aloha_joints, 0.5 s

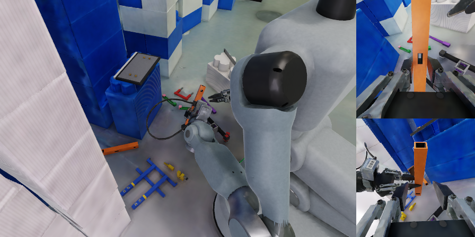R joints -68 30 -25 106 58 24 -14, 321 -50 285, 58 80 -17, 68 -59 -43, 49. L joints 94 -71 -17 -116 22 9 26, 352 29 245, 66 -58 -48, -74 -59 -31, 24. Camera -143 566 1000, 50 -44 -75, -66 -75 0
[1.638, -1.247, -0.303, -2.024, 0.380, 0.156, 0.461, 0.24, -1.191, 0.529, -0.443, 1.849, 1.007, 0.422, -0.252, 0.48]

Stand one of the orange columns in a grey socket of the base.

[1.654, -1.247, -0.265, -2.026, 0.364, 0.119, 0.396, 0.00, -1.191, 0.530, -0.441, 1.849, 1.010, 0.424, -0.253, 0.47]
